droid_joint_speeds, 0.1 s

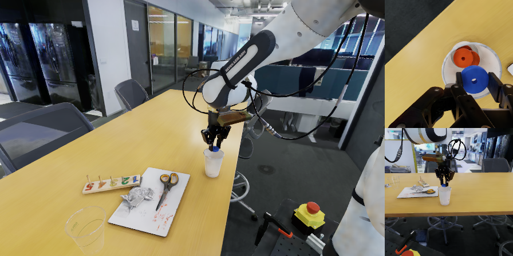R joints -1 3 -14 -134 0 138 1, 493 -131 140, 0 0 -100, 28 96 0, 37. Camera 115 451 547, 59 -68 -42, -74 -67 3

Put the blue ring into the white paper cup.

[-0.03, 0.15, 0.03, -0.07, 0.07, 0.22, -0.06, 0.99]
